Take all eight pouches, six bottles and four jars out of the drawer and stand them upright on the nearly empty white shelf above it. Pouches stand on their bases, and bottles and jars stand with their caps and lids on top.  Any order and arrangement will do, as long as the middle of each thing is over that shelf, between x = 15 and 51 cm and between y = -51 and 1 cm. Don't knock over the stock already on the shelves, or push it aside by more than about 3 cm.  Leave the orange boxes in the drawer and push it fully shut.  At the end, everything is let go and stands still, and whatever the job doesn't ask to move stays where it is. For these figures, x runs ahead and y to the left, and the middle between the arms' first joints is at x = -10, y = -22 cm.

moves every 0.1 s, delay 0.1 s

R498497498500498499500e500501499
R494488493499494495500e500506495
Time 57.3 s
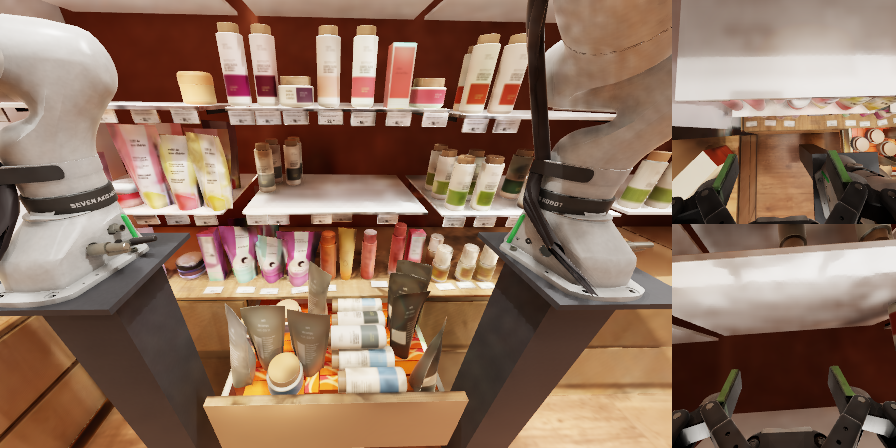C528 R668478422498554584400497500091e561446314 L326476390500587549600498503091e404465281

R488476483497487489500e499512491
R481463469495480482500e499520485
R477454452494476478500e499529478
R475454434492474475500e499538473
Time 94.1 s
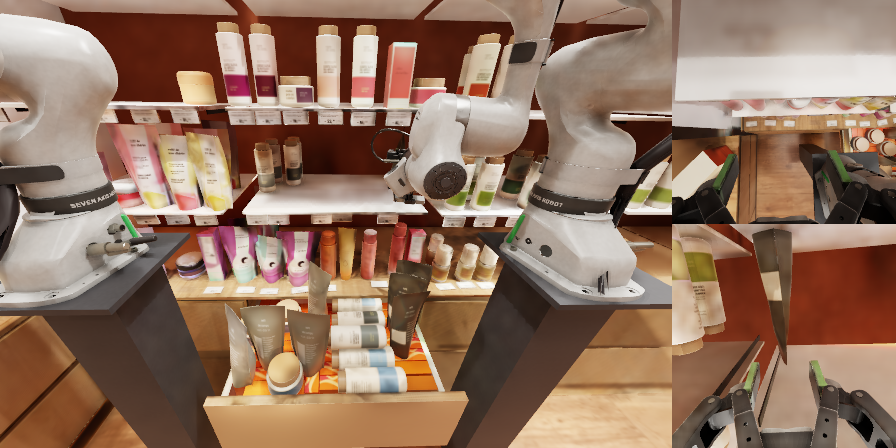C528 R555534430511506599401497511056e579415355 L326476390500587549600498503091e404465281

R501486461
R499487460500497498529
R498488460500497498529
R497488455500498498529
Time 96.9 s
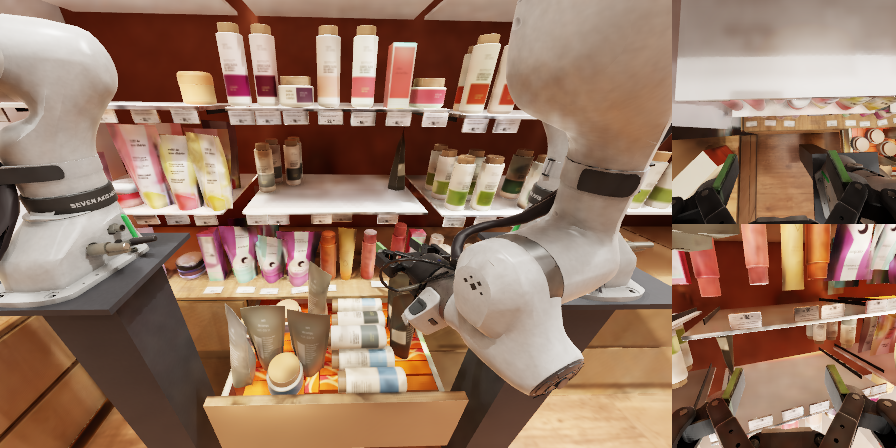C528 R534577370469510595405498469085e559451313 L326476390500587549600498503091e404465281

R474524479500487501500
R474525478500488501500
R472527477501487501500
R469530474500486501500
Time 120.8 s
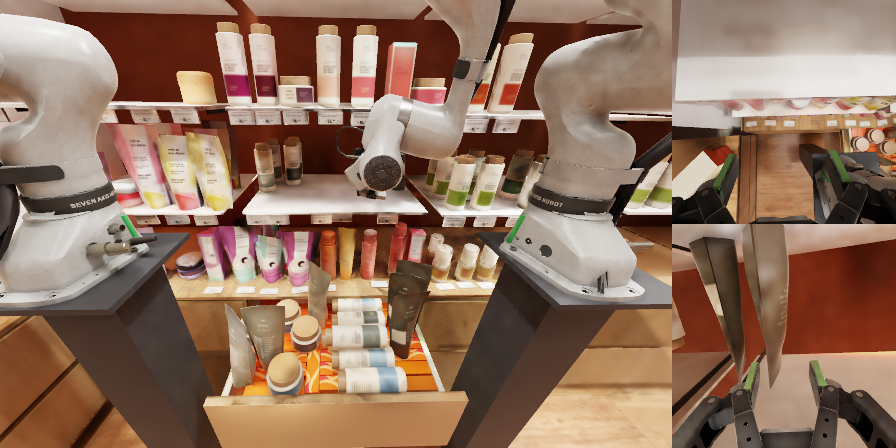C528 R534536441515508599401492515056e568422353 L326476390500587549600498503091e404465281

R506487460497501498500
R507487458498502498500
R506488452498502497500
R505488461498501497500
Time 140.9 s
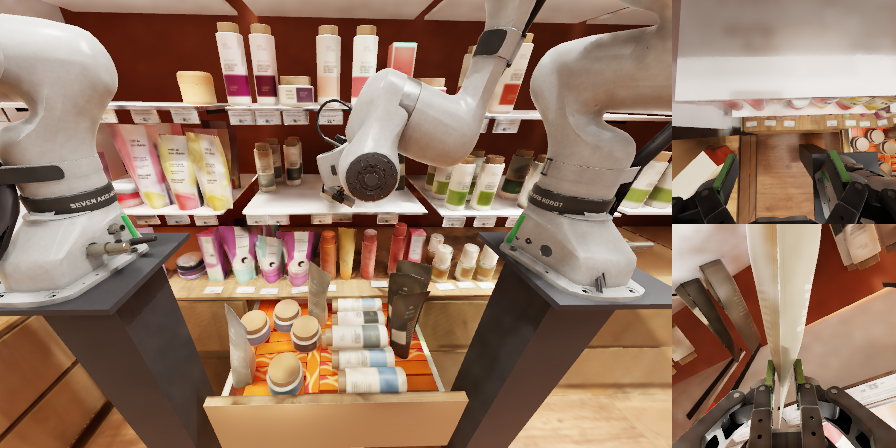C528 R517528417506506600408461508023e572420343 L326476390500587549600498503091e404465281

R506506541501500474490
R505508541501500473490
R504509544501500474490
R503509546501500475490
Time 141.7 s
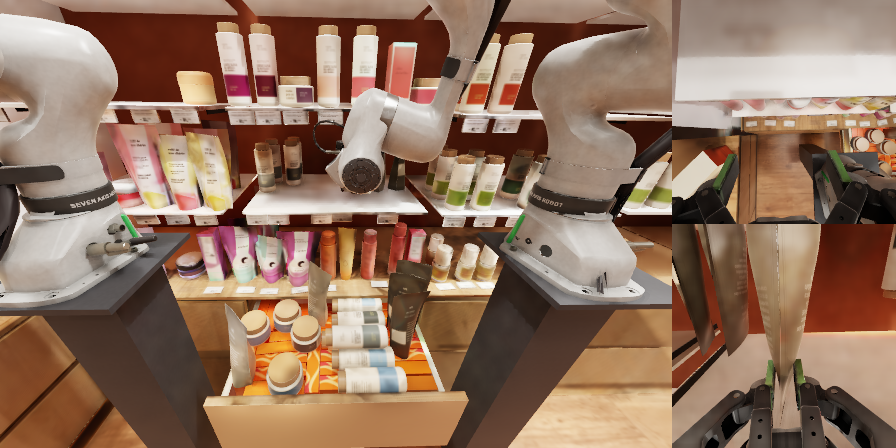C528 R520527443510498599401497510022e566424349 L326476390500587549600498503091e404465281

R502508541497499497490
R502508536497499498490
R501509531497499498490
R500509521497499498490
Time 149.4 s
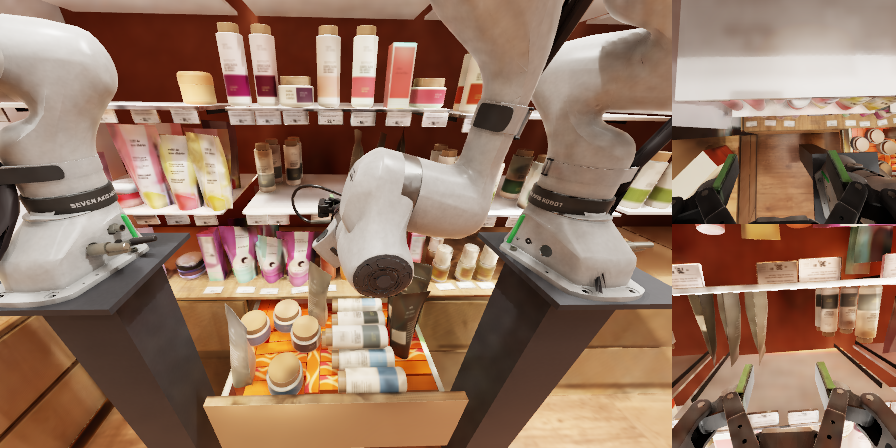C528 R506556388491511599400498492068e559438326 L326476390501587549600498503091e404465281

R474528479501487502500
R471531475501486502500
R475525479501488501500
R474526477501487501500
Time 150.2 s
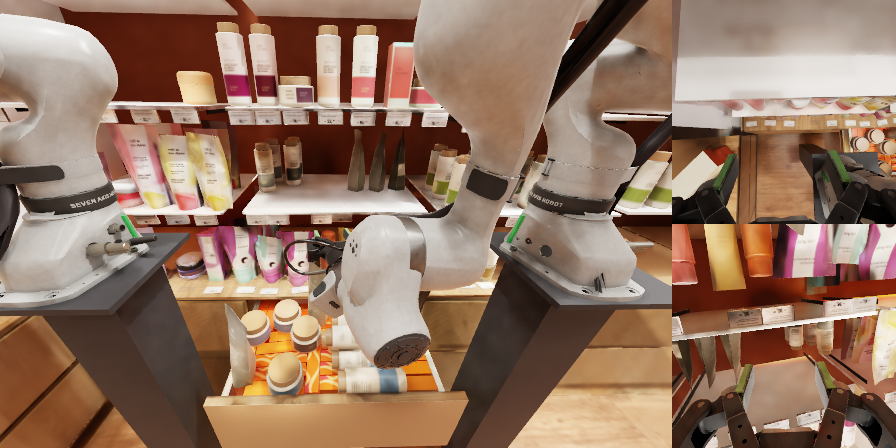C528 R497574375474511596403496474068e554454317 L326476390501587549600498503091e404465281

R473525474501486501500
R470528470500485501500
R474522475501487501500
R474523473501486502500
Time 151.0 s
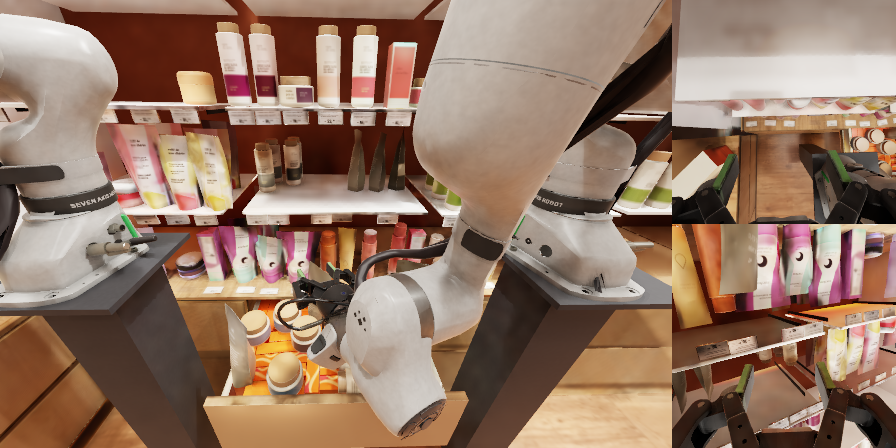C528 R487591361456511589410494456068e552469310 L326476390501587549600498503091e404465281

R471521468501485502500
R469524464500484502500
R473519470500486502500
R473520469500486502500
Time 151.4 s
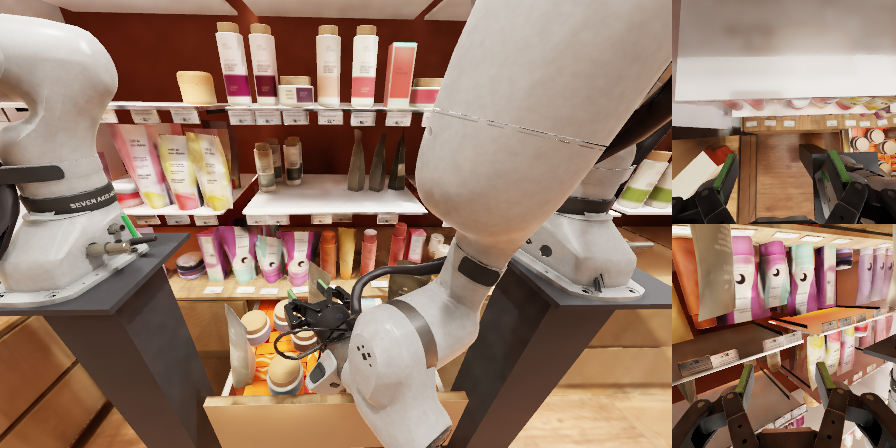C528 R481598353447511584415492447068e553477308 L326476390501587549600498503091e404465281

R470520467501485502500
R467522463501484502500
R472517469501486501500
R469518470501487501500
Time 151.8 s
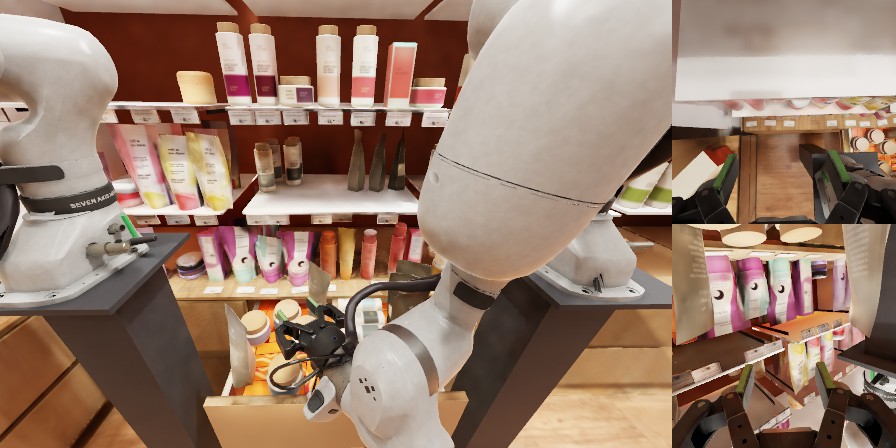C528 R476605346439510578421491439068e553485306 L326476390501587549600498503091e404465281

R466519471501487501500
R463519471500488501500
R467514475501489501500
R467512479502490500500
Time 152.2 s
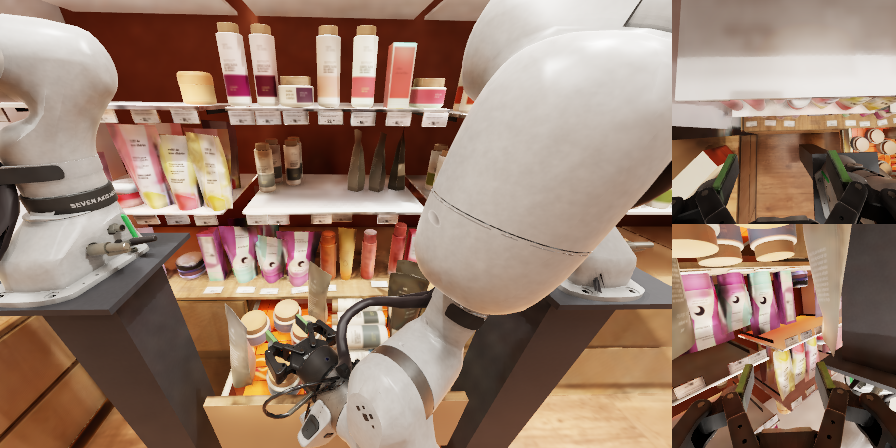C528 R470612339433510574426488434068e554492305 L326476390501587549600498503091e404465281

R468509483502491500500
R469507485503492499500
R471505486503493499500
R473503487503493498500
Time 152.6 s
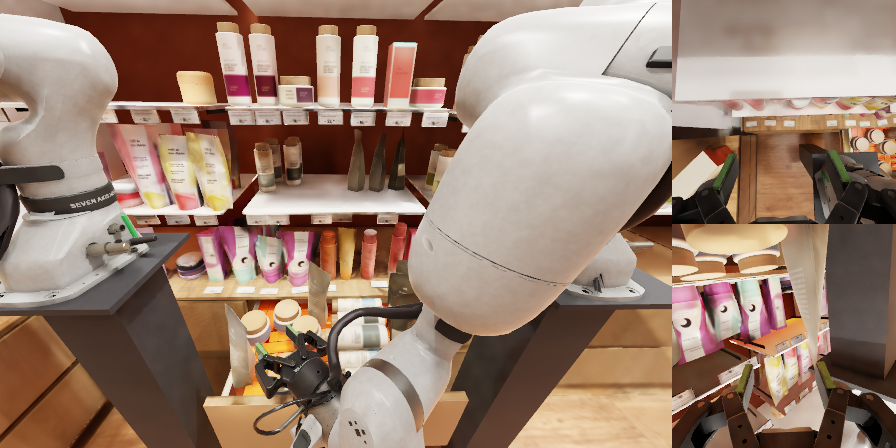C528 R465616337431509572428487432068e554498306 L326476390501587549600498503091e404465281

R475502488503494498500
R476501489503494498500
R477500489503494498500
R477500489503493498500
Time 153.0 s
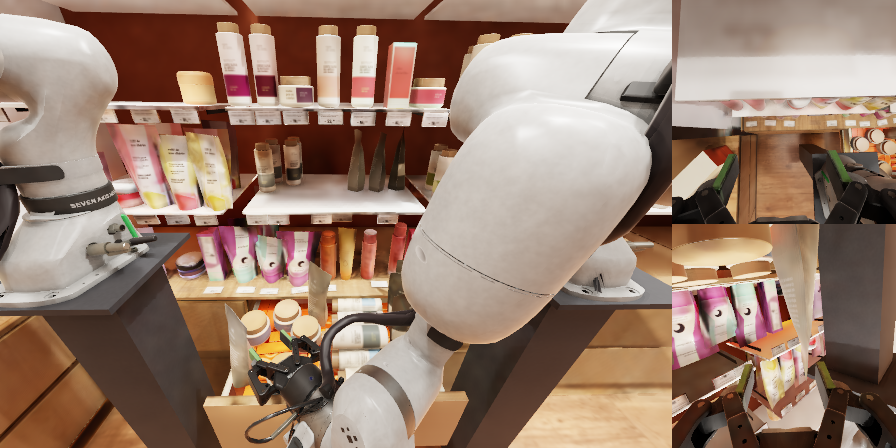C528 R462618336430509571428487432068e554502307 L326476390501587549600498503091e404465281

R479500490503493498500
R481498491503494498500
R483496492503494498500
R484495492503494498500
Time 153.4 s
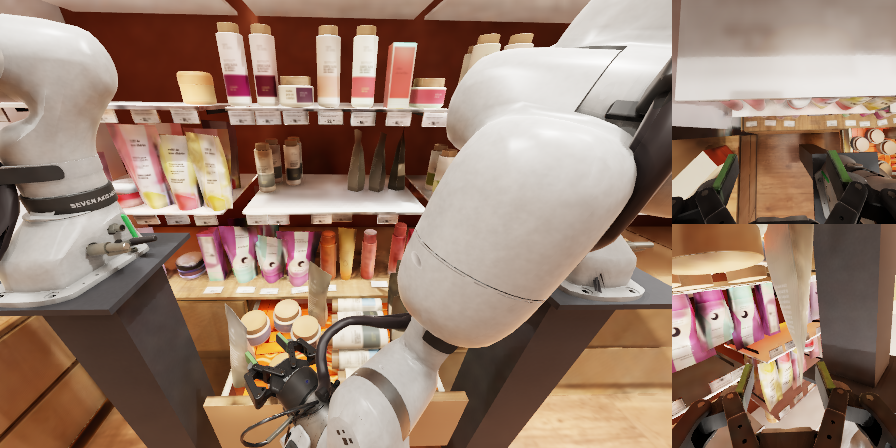C528 R461619335430509571429487431068e554504308 L326476390501587549600498503091e404465281

R485494492503494498500
R485494492503494498500
R488494493502496499500
R493495495501497499500
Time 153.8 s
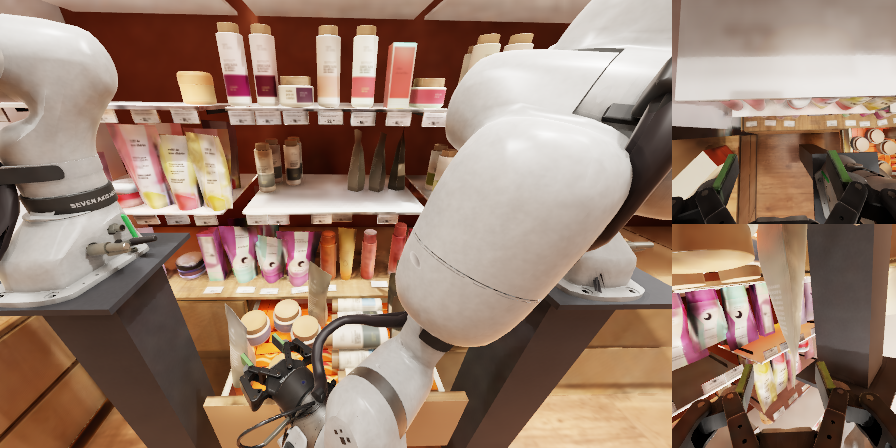C528 R458618334427509568431489428068e554504308 L326476390501587549600498503091e404465281

R497497497
R500498498
R501498499
R502498499
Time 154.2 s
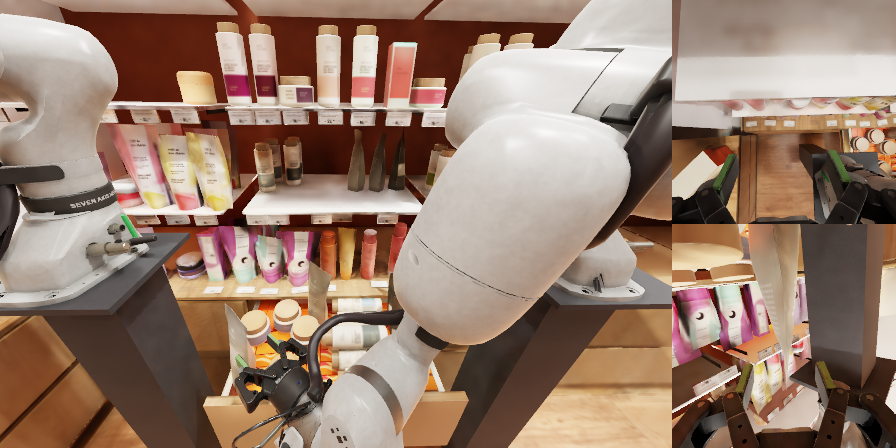C528 R457618333426509567433490427068e553504308 L326476390501587549600498503091e404465281

R502498500
R502498500
R502498500
R502498501
R502498501
R501498501
R501498501
R501498501
R501498501
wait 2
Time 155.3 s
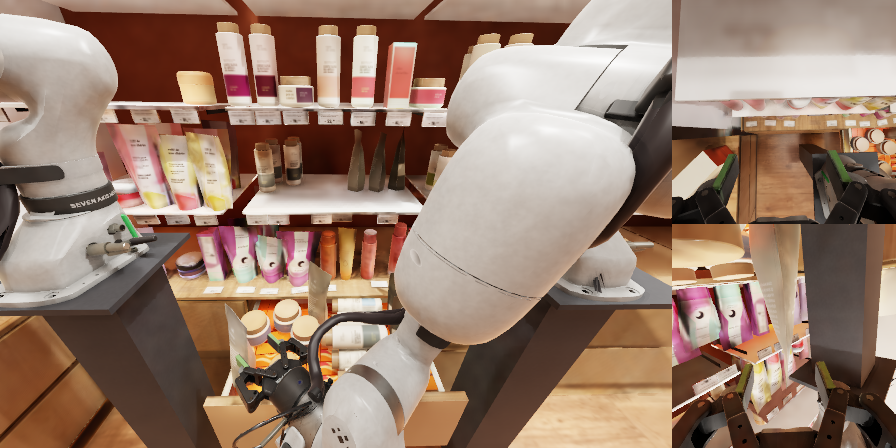C528 R457617333426509567432490427068e553503308 L326476390501587549600498503091e404465281

hold
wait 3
R492501507
R483501514
R477501520
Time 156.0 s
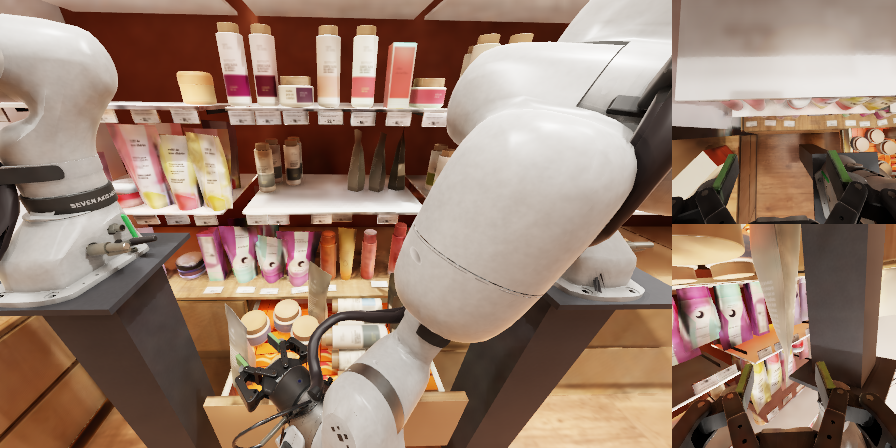C528 R456617334426509567432491427068e553503308 L326476390501587549600498503091e404465281

R475502521
R476504518
R482505511
R484506507500499501500
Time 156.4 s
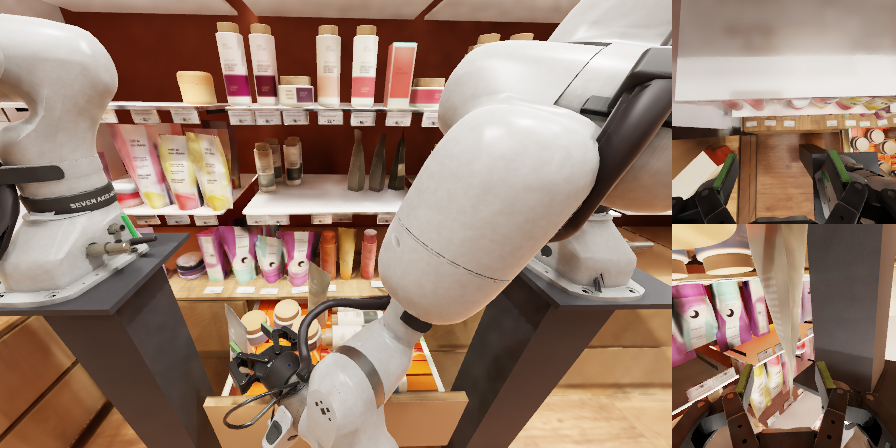C528 R451616341427509567432490427068e551503310 L326476390501587549600498503091e404465281

R486507505
R486507504e493512514
R486508505e493513515
R486509507
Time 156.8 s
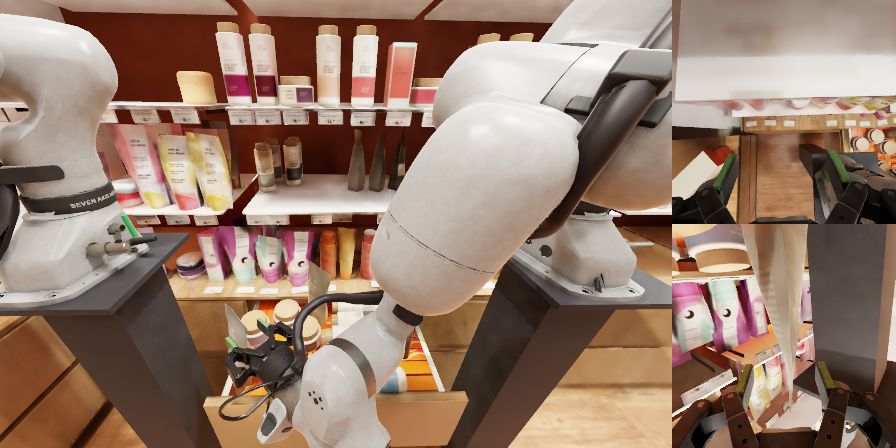C528 R448615342426509566433490426068e550503312 L326476390501587549600498503091e404465281

R487509508
R487509506
R490510503
R492511500
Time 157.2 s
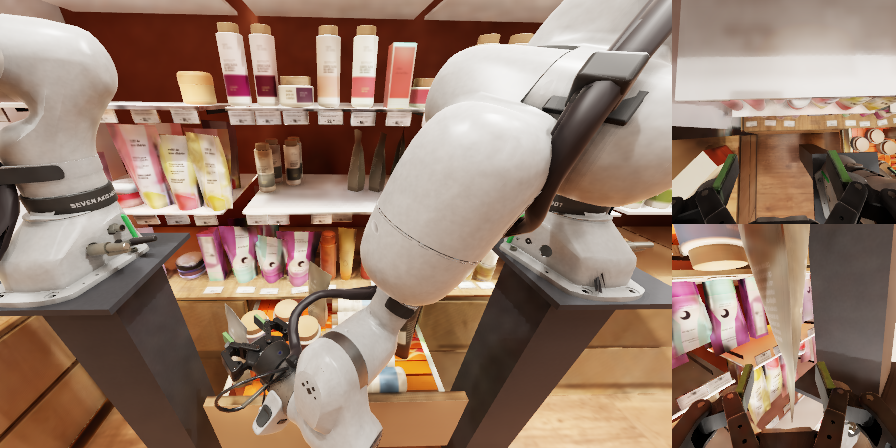C528 R446615344426509567433490427068e549503314 L326476390501587549600498503091e404465281

R494511499
R494511498
R494511499
R494511499
R494510499
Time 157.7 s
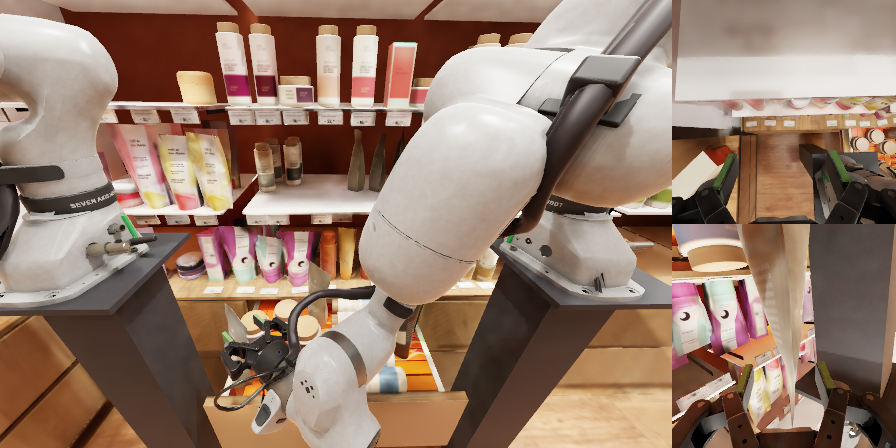C528 R446616345426509567433490427068e548504315 L326476390501587549600498503091e404465281

R493505497
R493499496
R494495495
R497493496
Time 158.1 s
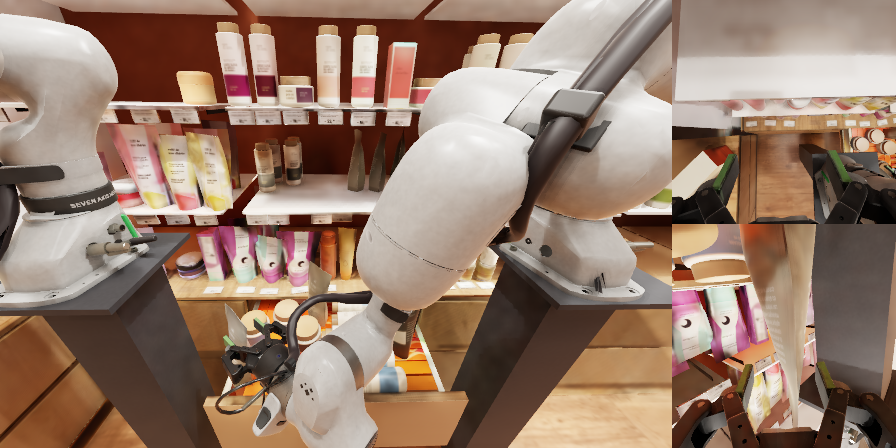C528 R445619345426509566433490426068e548507316 L326476390501587549600498503091e404465281

R500495498
R502497500
R502498501
R502498501
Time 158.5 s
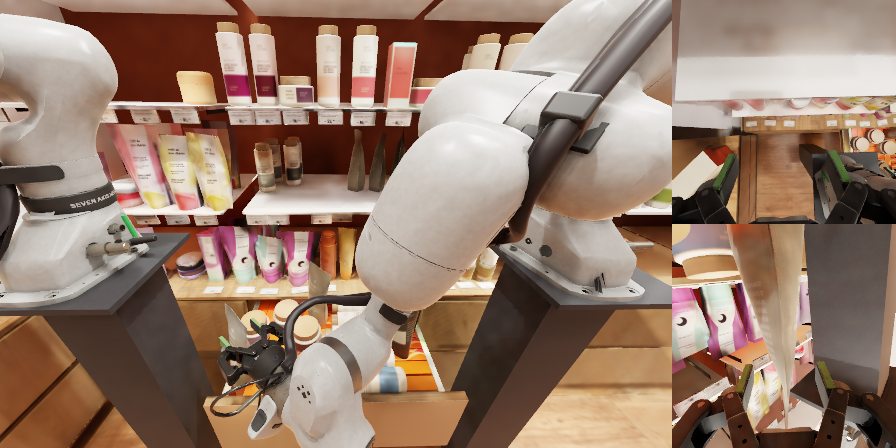C528 R444618344426508566433490426068e548508316 L326476390501587549600498503091e404465281

R502499501
R502499501
R502499501
R502499501
R502499501
R502499500
R501498500
R501498500
R500498499
R500498499
R500497499500500500460
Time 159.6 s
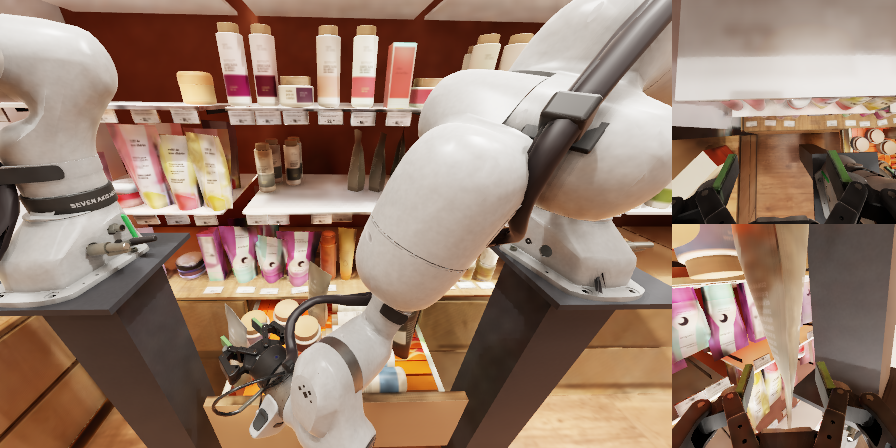C528 R444618344426508567433490426068e548507316 L326476390501587549600498503091e404465281

R500498499500500500460
R501498499500500500460
R501499500500499500460
R501500500500499500463
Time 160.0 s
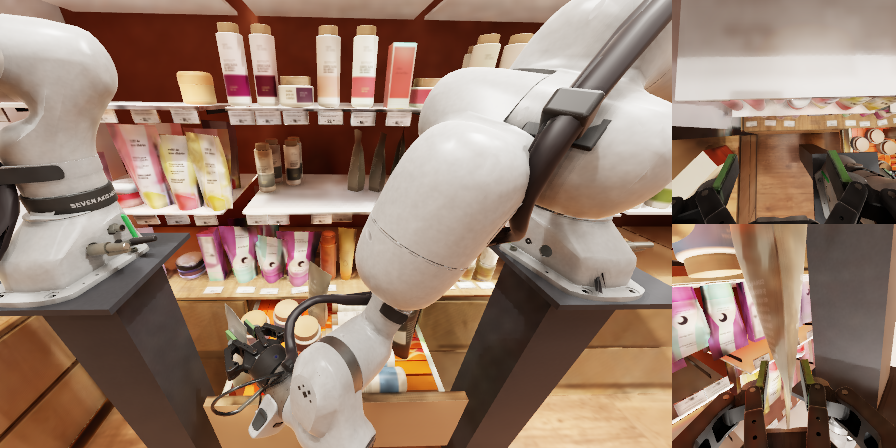C528 R444618344426508567433490426027e548507316 L326476390501587549600498503091e404465281

R500500500500500500473
R499500500499500500482
R499500500499500500482
R499500500499500500482
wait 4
R499491500
R499482500
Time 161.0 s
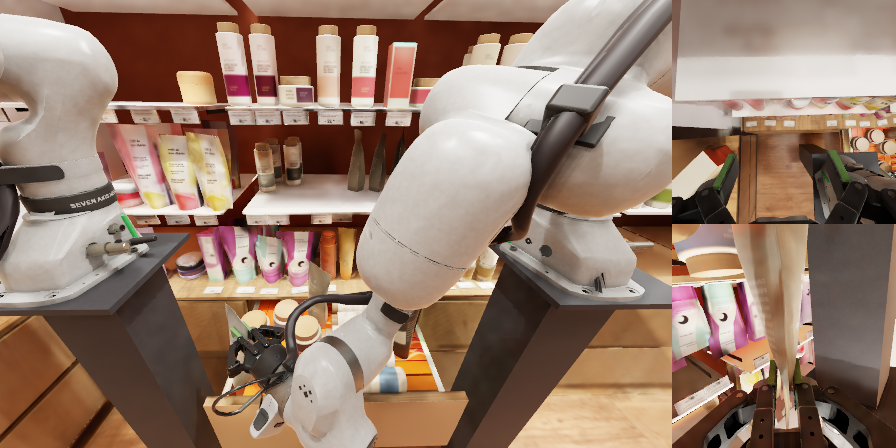C528 R445618344426509566433490426018e548505316 L326476390501587549600498503091e404465281

R502467502500501501490
R505454504500502502490
R520444510500508504490
R533438516499514507490
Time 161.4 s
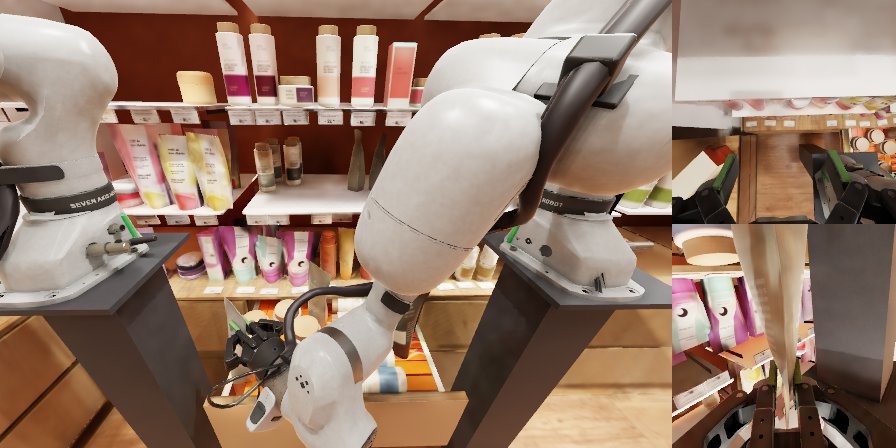C528 R445609345427509568432489428018e548497315 L326476390501587549600498503091e404465281

R547436523500521509490
R556438526500524510490
R560441526500525511490
R560444527499525511490
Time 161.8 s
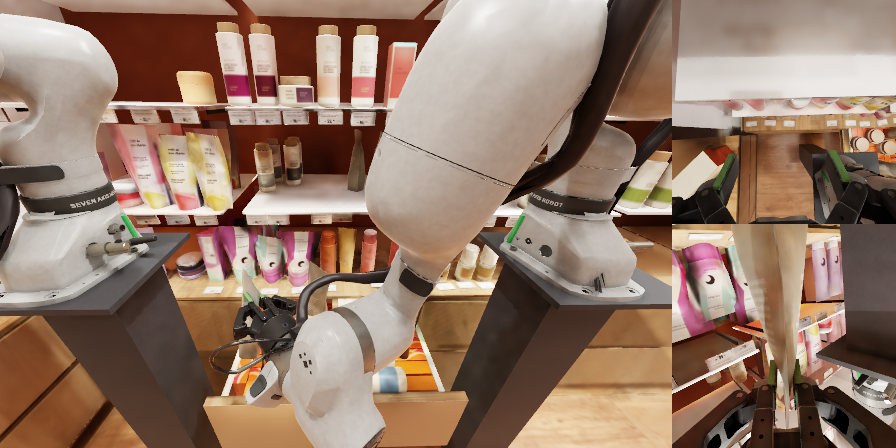C528 R458593351442505581419481444018e549483312 L326476390501587549600498503091e404465281

R559444528499526511490
R558444528499526511490
R557443528499526511490
R557443527499526511490
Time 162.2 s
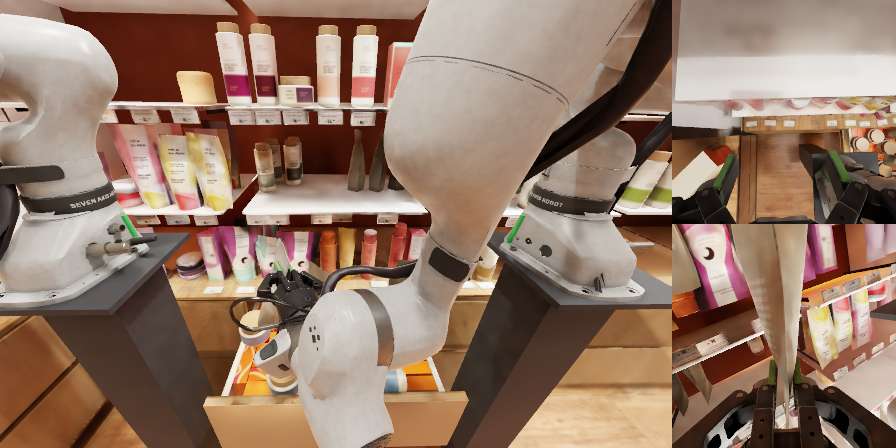C528 R474578359463501593411472465018e551470312 L326476390501587549600498503091e404465281

R558444527498527511490
R558445526498527511490
R558445526498527511490
R558445526498527511490
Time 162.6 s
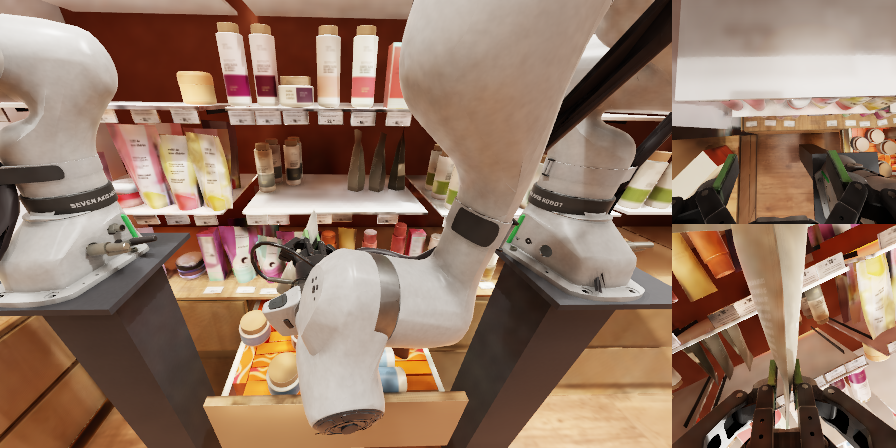C528 R491563366487500599409461488018e553458316 L326476390501587549600498503091e404465281

R558446526497527511490
R557446525497527510490
R557445524497527510490
R557444524497527511490
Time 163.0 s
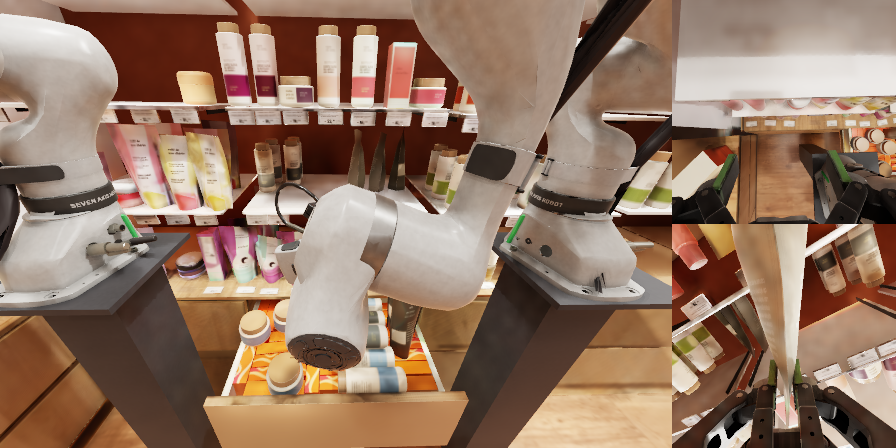C528 R507548374513502599413452512018e557444322 L326476390501587549600498503091e404465281

R556445525498526511490
R555447525498525511490
R544460522498519508490
R532472517498514506490
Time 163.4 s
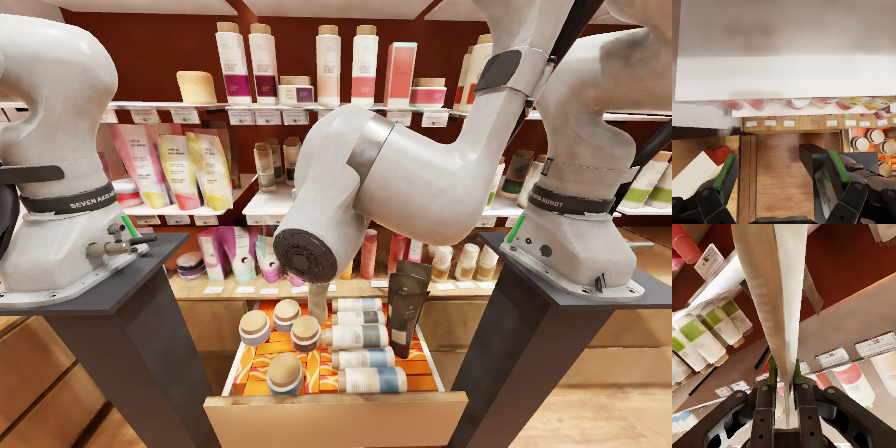C528 R522534383534506594423444532018e563433330 L326476390501587549600498503091e404465281

R521482511499509504490
R514489506499507503490
R510493503500506502490
R507494502500505502490
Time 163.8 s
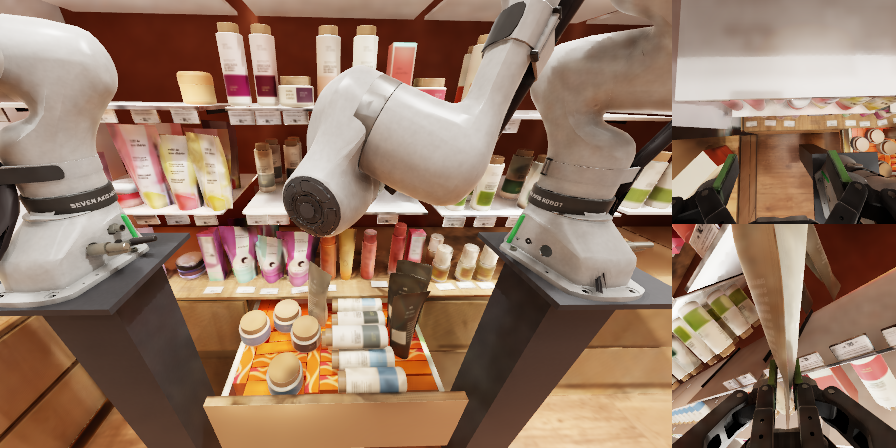C528 R528530387539507592426443536018e567427335 L326476390501587549600498503091e404465281

R505494503499505502490
R505493503499505502490
R504493503499506503490
R502493501499505503490
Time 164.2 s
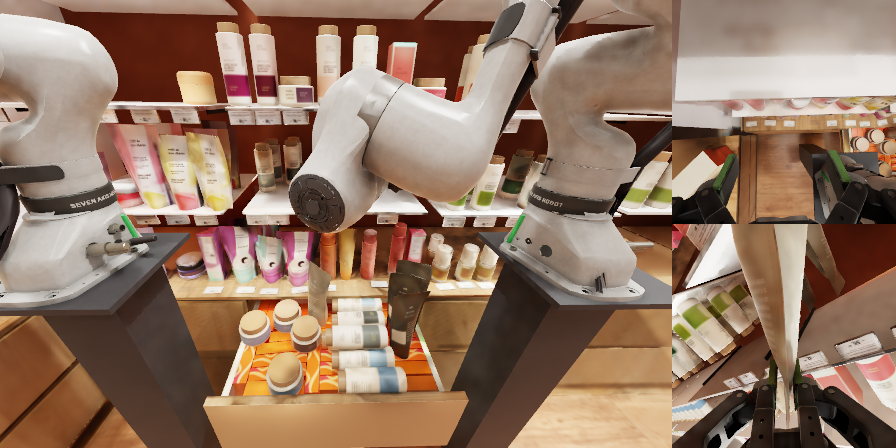C528 R530530389541507591427443537018e567426335 L326476390501587549600498503091e404465281

R500495499498504503490
R499496497498504502490
R498497496499504502490
R498497496499504502490
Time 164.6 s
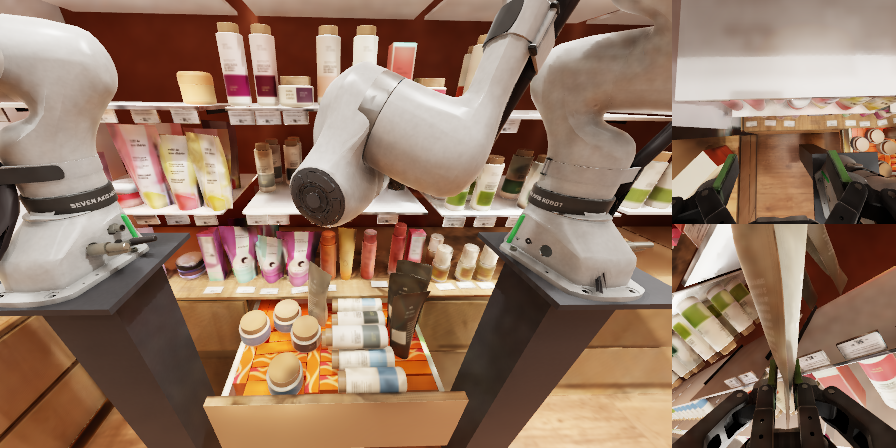C528 R531529389541507591427442538018e568425336 L326476390501587549600498503091e404465281

R498497496499504502490
R497497497499503502490
R496497497
R496497498
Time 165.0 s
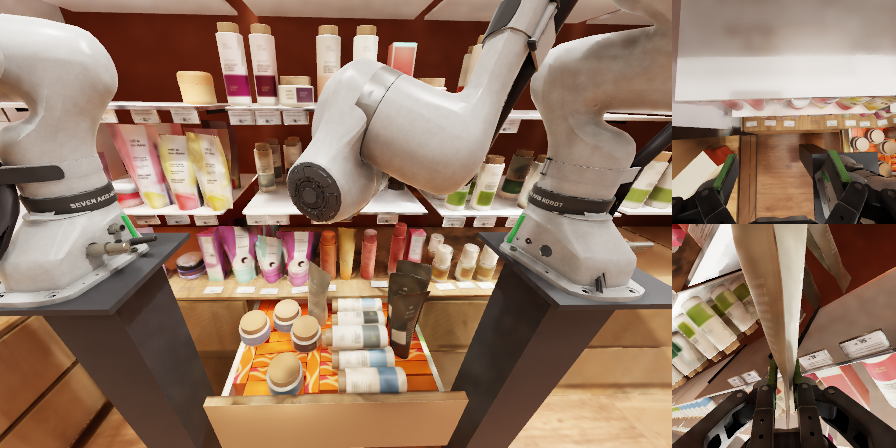C528 R531529389543509590429442540018e568425336 L326476390501587549600498503091e404465281

R498498499
hold
hold
hold
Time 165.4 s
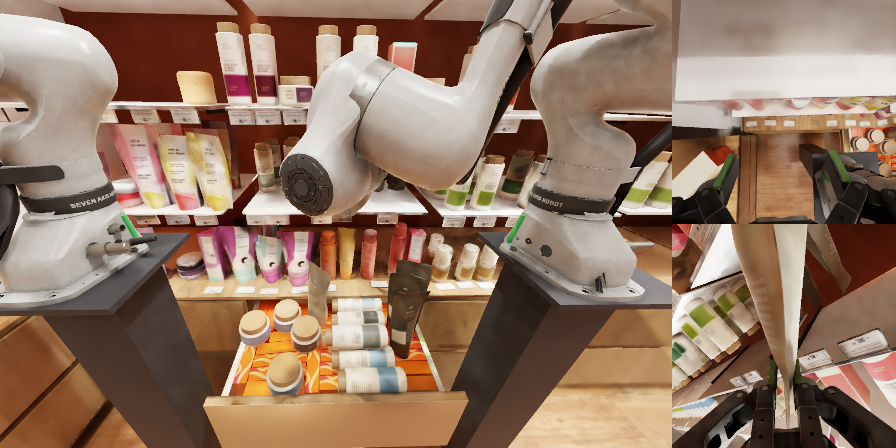C528 R530528389544510589430441541018e568425337 L326476390501587549600498503091e404465281

hold
hold
hold
hold
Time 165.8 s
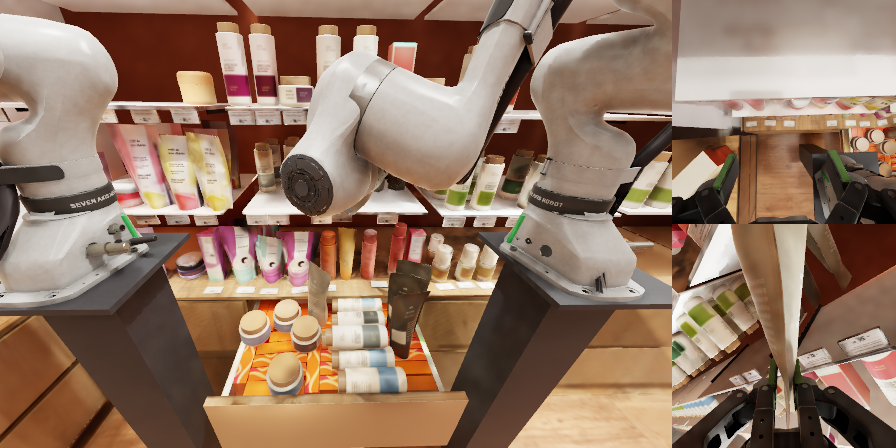C528 R531528389544509589430441541018e568425337 L326476390501587549600498503091e404465281

R506504512
R513507525
R514507528
R517507537
R517505542499497501490
R516503541499496502490
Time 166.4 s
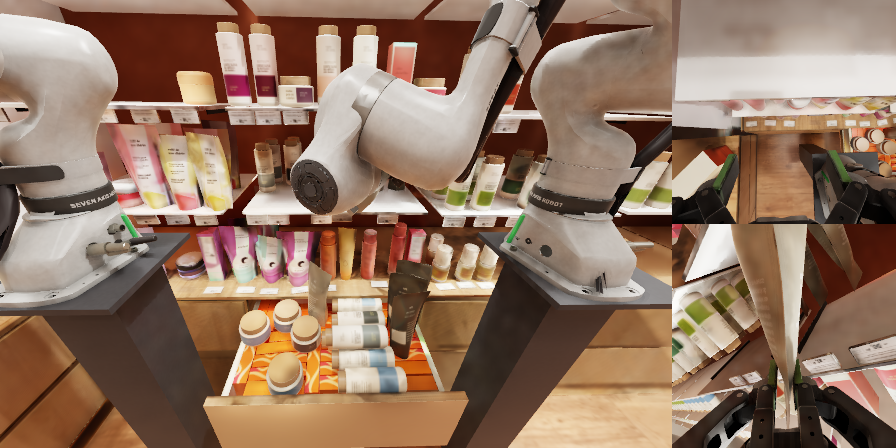C528 R536530396547507588430443542018e568424339 L326476390501587549600498503091e404465281

R519501543498496501490
R521499544497496500490
R519499540497495500490
R520498540494496493490
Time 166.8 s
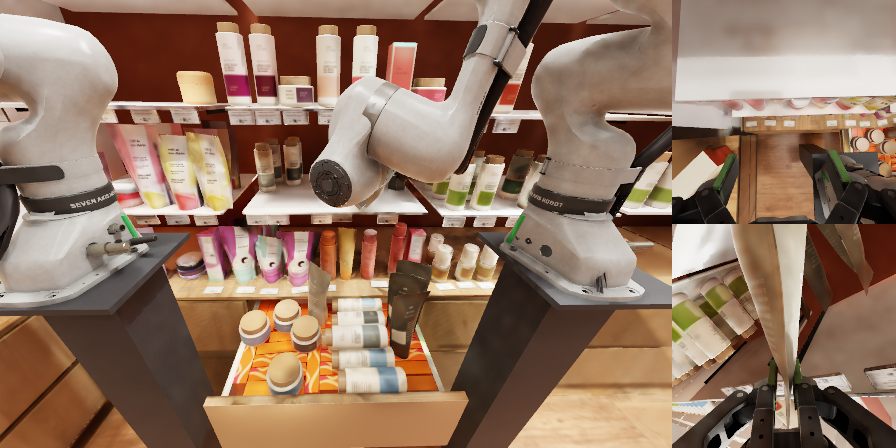C528 R542530408548505588429444542018e569423343 L326476390501587549600498503091e404465281

R520498540491496487490
R521497542488496481490
R521497544487497479490
R522497544486497478490
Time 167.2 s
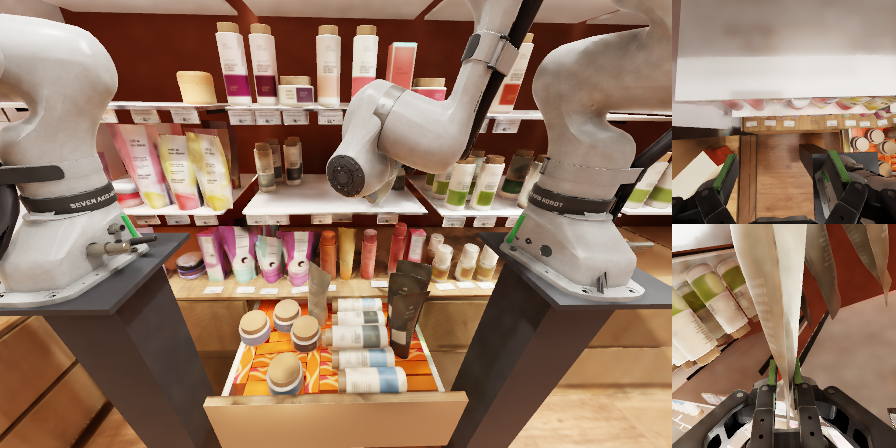C528 R548529419549503587422459546018e570421348 L326476390501587549600498503091e404465281

R522497544486497477490
R521498541487497480490
R519499537489497484490
R516500531491497488490
